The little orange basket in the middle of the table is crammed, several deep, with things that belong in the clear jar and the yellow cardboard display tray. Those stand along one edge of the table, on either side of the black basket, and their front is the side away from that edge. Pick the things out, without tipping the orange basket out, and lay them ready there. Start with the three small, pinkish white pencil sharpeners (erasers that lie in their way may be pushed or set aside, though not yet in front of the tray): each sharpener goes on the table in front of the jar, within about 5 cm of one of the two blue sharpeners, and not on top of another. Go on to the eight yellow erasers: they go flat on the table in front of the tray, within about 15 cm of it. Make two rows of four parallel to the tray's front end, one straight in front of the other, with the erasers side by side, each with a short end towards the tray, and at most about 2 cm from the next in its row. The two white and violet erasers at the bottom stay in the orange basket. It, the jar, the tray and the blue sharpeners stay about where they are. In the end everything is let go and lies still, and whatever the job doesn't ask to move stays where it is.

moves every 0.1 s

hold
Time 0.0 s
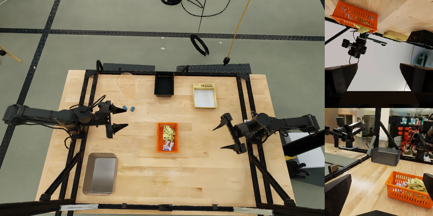C567 R564710304406497466466491594080 L462717332596522516478525594080

R500497501500500498500
R499496501500501496500
R498491502500501495500
R497489502499502493500
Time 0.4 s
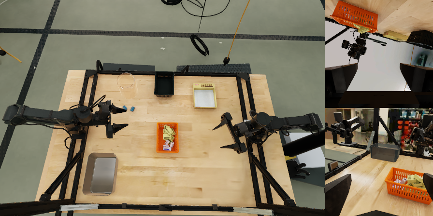C567 R564709305406504467467494594080 L462717332596522516478525594080

R496487503499503491500
R494486502500503490500
R491485503500503489500
R489485503500503487500
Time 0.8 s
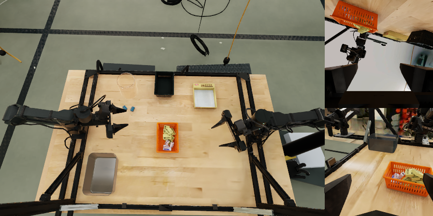C567 R561705306406519470470499595080 L462717332596522516478525594080

R486485504500504486500
R483486504500504485500
R479487504500504485500
R475490503501504483500
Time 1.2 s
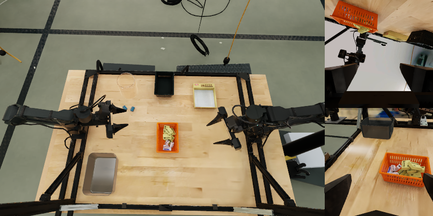C567 R554701307412540475475505597080 L462717332596522516478525594080

R473492503501505483500
R470495503501505483500
R468499503502505483500
R467502503502505483500
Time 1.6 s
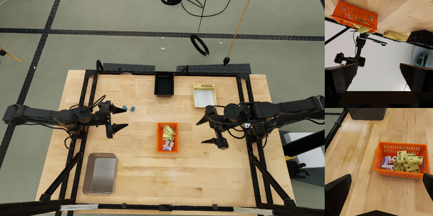C567 R543702308422560481483509598080 L462717332596522516478525594080

R466506502502505483500
R466510502502505484500
R466514503503505484500
R468517504503505484500
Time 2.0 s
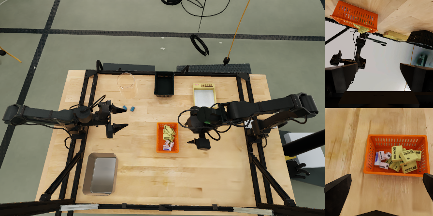C567 R529709310441580489493508599080 L462717332596522516478525594080

R470519503503504485500
R472521503503504487500
R474523503503504487500
R477523502502503488500
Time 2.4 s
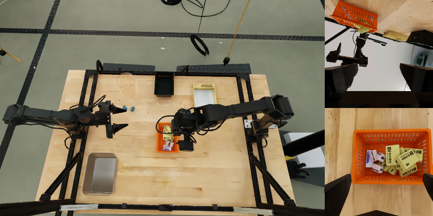C567 R520718311456589495499505600080 L462717332596522516478525594080

R480521502502503490500
R484520502502503491500
R487517502502502493500
R490514502502502494500
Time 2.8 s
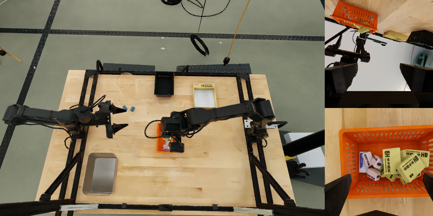C567 R514728312470595499503502600080 L462717332596522516478525594080

R492509501502501496500
R495504501
R497500501
R498498500
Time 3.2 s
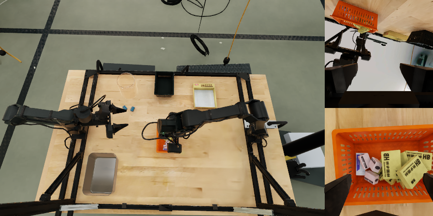C567 R513731312473596500504501600080 L462717332596522516478525594080

R498497501
R498497501
R498498500
R498498500
R499498500
R499498500
R498497500
R498497500
R498497500
R499498500
R499498500
R498497500
R498498500
R498497500
R499498500
R498497500
R498497500501499500500
R497498498503494499500
R496499497506488498500
R495499495510482496500
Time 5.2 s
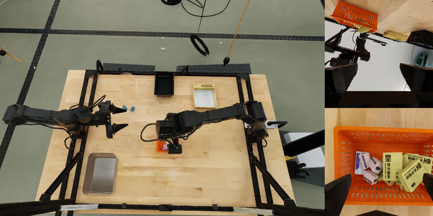C567 R512731311476597503493495600080 L462717332596522516478525594080

R495500494513478494500
R495500493514474492500
R496500492515471491500
R496499491515469491500
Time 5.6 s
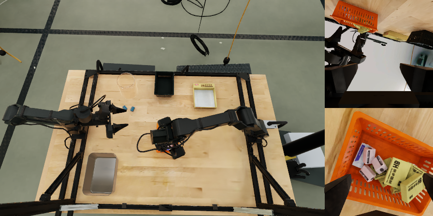C567 R511732309484598512460483590080 L462717332596522516478525594080

R497500492515468490500
R497500492514469489500
R498500493513472489500
R499499494511474490500
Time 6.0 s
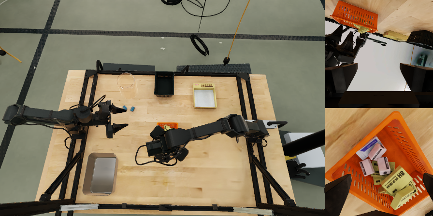C567 R510733305493596526420479557080 L462717332596522516478525594080

R500499495509478491500
R500499496506484493500
R499498497504490497500
R498498499501496500500
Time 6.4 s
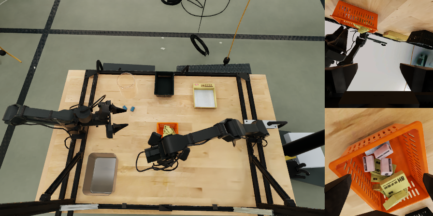C567 R511733303496595532409483538080 L462717332596522516478525594080

R499498500
R499498501
R499498500
R499498499
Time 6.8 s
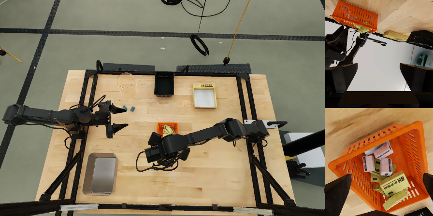C567 R510733304496595532409483538080 L462717332596522516478525594080

R499498499
R499498500
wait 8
R499503501501501500460 L501499494500503500500
R499505501501502500460 L501499488500505500500
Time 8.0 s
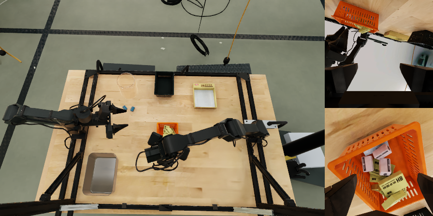C567 R510733304495595532409483538057 L462716330597521514481525595080

R499505501501502500460 L501498488500505500500
R499505502501501500478 L501498488500505500500
R499505503501501500490 L500498487500506500500
R500505502 L500499488500505500500
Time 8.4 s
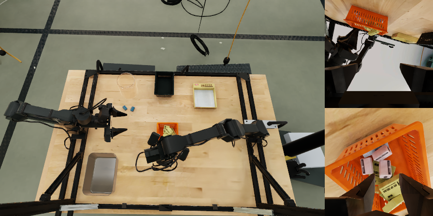C567 R510735304496594533410482539026 L462716326597522508487525596080

R500508503501502499500 L500498489500504500500
R500511504 L500498486500506500500
R499510504 L500498488500505500500
R499510504501501498500 L500499489500505500500
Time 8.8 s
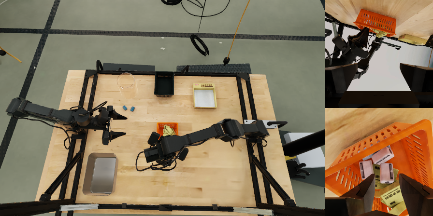C567 R510739305497594534410483541026 L462715320598522500495525597080

R500511504501501497500 L499498486500506500500
R500509503500500497500 L499498488500505500500
R501507504 L499498488500505500500
R499507503 L498498487500505500500
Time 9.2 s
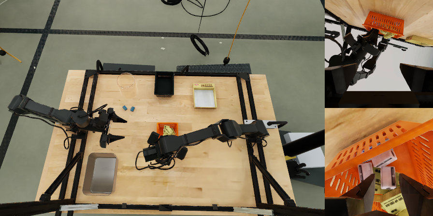C567 R510742307501594534410486541026 L462715316597522494501525597080

R500506503 L498498488500505499500
R500503502 L498498489500505500500
R500502501 L498498487500506500500
L498498488500505500500
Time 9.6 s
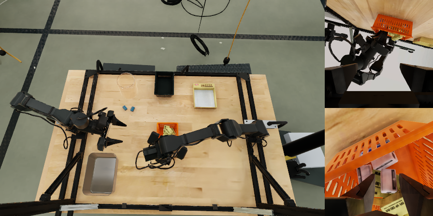C567 R510744307501594534410486541026 L460714310596522485509525596080

R500501501500500500474 L499499494
R500501500500500500474
R500500500500500500485
R500500500500500500485
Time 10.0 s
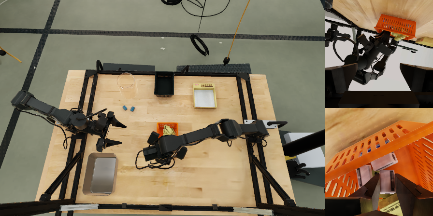C567 R510744307501594534410486541016 L460714309596522484510525596080

R500500500500500500485
R500494500 L500496501
R501488500 L500491501
R501485500 L500489500
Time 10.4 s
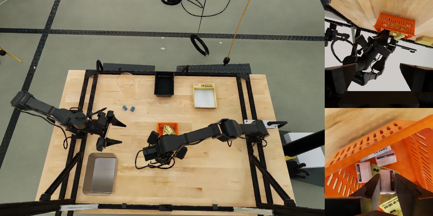C567 R510741307501594534410486541016 L460712310596522485510525596080

R501485501500500501490 L500490499
R500485500500500502490 L500492500
R500485500 L500491500
R501487500500500502490 L500492500
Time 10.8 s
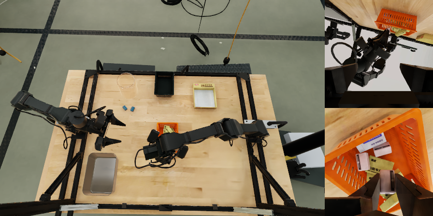C567 R510736307499594534410484541016 L460709310596522485510525596080

R501488501 L500494500
R500489500500500503490 L500495499
R499489500500500503490 L500495499
R500490501500500503490 L500495500
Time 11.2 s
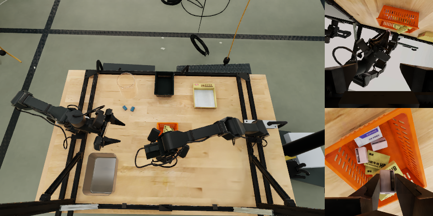C567 R510731307495594534411481541016 L460706309597521484511525596080

R500492501 L500496500
R501493500500500502490 L500497500
R500493501 L500497500
R500494501500500502490 L500497500
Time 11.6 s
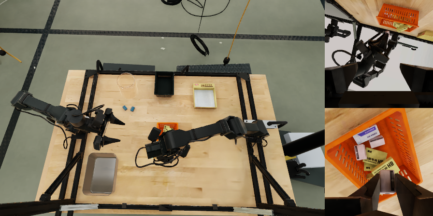C567 R510728307493594533411478541016 L460705310597521484510525596080

R500494500 L500497500
R500495500500501502490 L500498500
R500495501 L500497499
R500495501500500501490 L500497500
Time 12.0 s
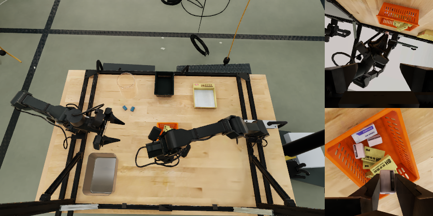C567 R510726307491594533412477542016 L460704310597521484510525596080

R500495500499500502490 L500498500
R500495500 L500498500
R501495500 L500497499
R500495500500500502490 L500497499
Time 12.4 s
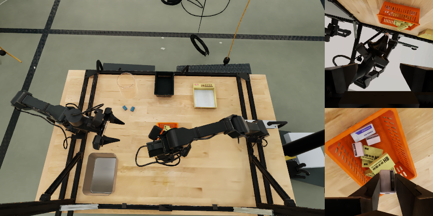C567 R510724307489594533413475542016 L460703310597521484510525596080

R500496500 L500498500
R500495501 L501498501
R500496501 L500498500
hold
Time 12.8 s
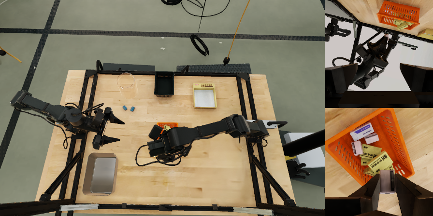C567 R510722307488594532413474542016 L460703310596521484510525596080

hold
hold
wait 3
R498501500499501502490
R491505502497505504490
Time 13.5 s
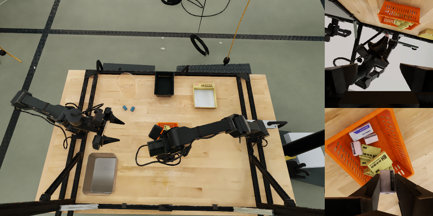C567 R510722307487594532413474542016 L460702309596521484511525596080

R481510504494510508490
R472514507491516512490
R464518510489520515490
R458521514486523517490
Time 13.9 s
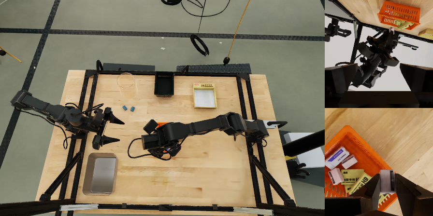C567 R497728311477594525432466564016 L460702309596521484511525596080

R453521518484526519490
R449520523482528521490
R448518527480529522490
R449517530479528523490
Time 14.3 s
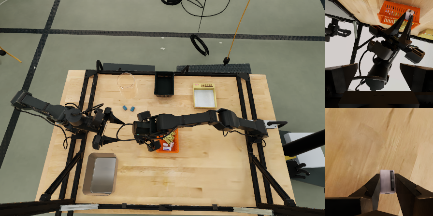C567 R480736319460590518467468589016 L460702309596521484510525596080

R451514534479527523490
R455512536479525522490
R460509538479523521490
R466506538480520519490
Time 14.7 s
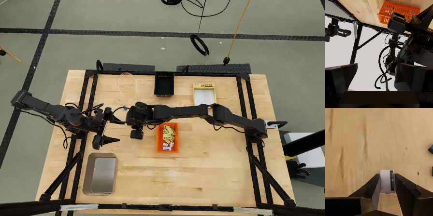C567 R461743336437577513514495599016 L460702309596521484510525596080

R471503536481517518490
R477502532484514516490
R483502526487511513490
R489502520490508509490
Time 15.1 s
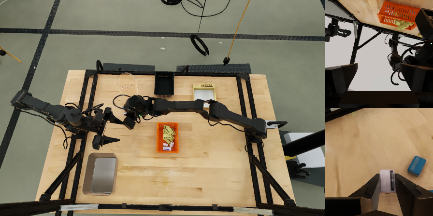C567 R453744348425565513531517594016 L460702309596521484510525596080

R494501512494505506490
R497500505498502503490
hold
hold
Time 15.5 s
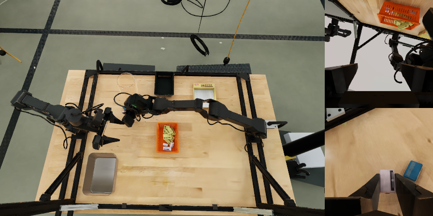C567 R452744350422562513533523591016 L460702309596521484510525596080

hold
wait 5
R498504500
R495506500500500502490
R496511501
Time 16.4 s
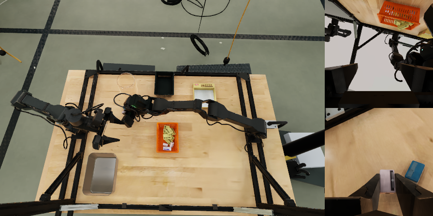C567 R450746350422561513533524591016 L460702309596521484510525596080

R498513500
R500508500500500500506
R500505500
R500501501500500500514
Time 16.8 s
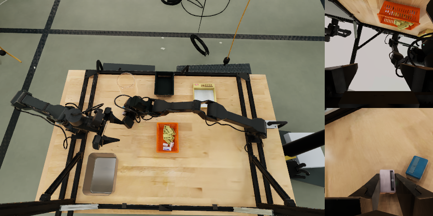C567 R450749350422561513533524591016 L460702309596521484510525596080

R500500500500500500506
R505496499
R510493498
R507490499500500500510
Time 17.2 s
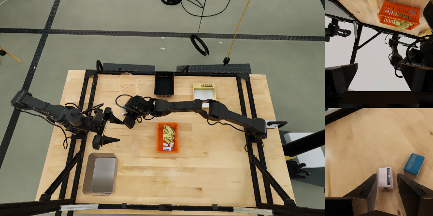C567 R452747350422561513533524591024 L460702309596521484510525596080

R503487499500500500510
R501484500500500501506
R501484500
R501485500
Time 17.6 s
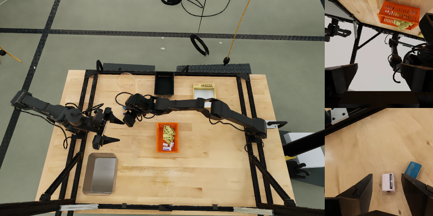C567 R453741350421560513533524591031 L460702309596521484510525596080

R501488500500500501500
R500487500
R501487500
R501485501500500501500
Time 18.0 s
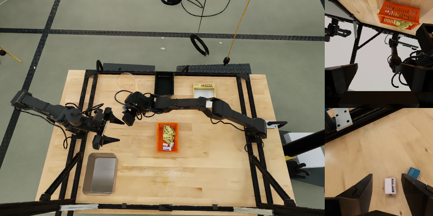C567 R453736350421559513533524591031 L460702309596521484510525596080

R501484501
R500484500500500502500
R500488500
R501488501
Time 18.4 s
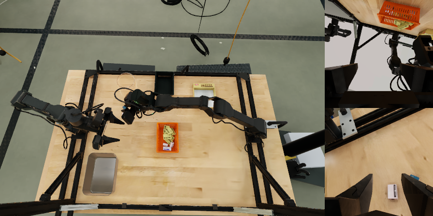C567 R453731350419558513532525591031 L460702309596521484510525596080

R501486501
R501485500500500501500
R501483500
R501485500
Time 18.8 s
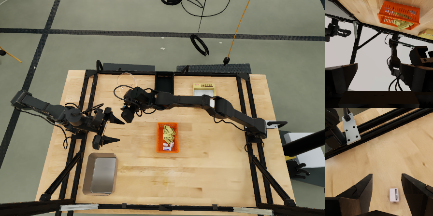C567 R453725350419557513532525592031 L460702309596521484510525596080

R501488500500500501500
R500494500
hold
hold
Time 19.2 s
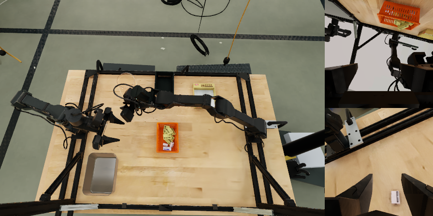C567 R453722350418556513531525592031 L460702309596521484510525596080

hold
R501501500501500499500
R503503497503498497500
R505506492505495495500
R507507489507492493500
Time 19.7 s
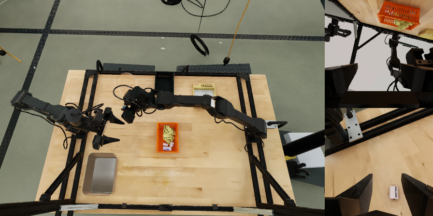C567 R454724349420559512530521593031 L460702309596521484510525596080

R510509484509489491500
R514510482512486489500
R517512479513484487500
R520513477514482486500
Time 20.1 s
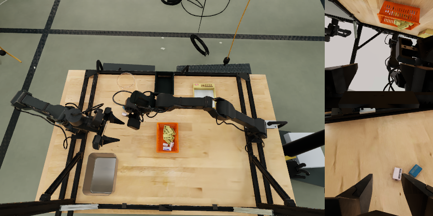C567 R460728341429570506510502599031 L460702309596521484510525596080

R523513476514479485500
R526512475514477485500
R528511474514475485500
R531511474514473484500
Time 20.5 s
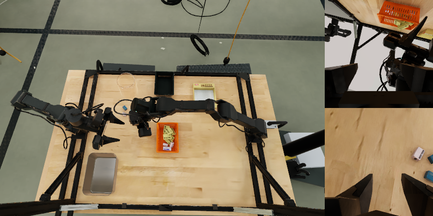C567 R469732331443582499480487597031 L460702309596521484510525596080

R533509475513472484500
R535507476512471485500
R536504477510471486500
R537504478509471486500
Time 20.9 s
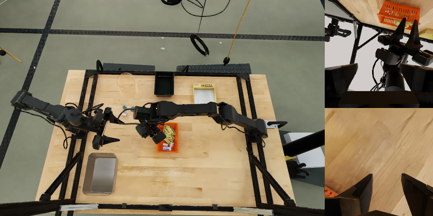C567 R484734320466594492436483575031 L460702309596521484510525596080

R536502479507472487500
R535499481506473488500
R533497484504475489500
R531497486503477490500
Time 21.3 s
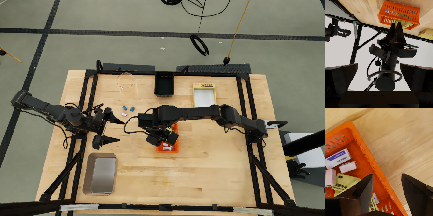C567 R498734313486598489411492546031 L460702309596521484510525596080

R527497488502479492500
R524496490501482493500
R520497492501486494500
R514497495501490496500
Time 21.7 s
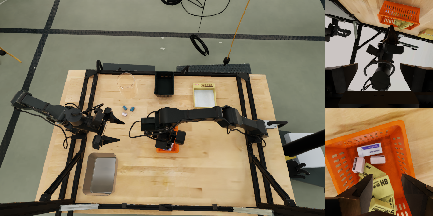C567 R506732308497599488403500524031 L460702309596521484510525596080

R508498497500494498500
R504499499500497499500
hold
hold
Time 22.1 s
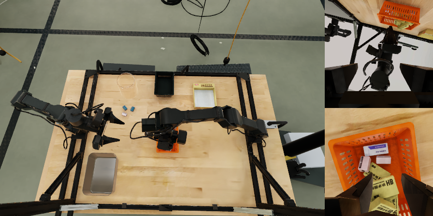C567 R508732308499599487402502520031 L460702309596521484510525596080

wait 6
R500506499
R499511499501502500500
R500515499
R500515498
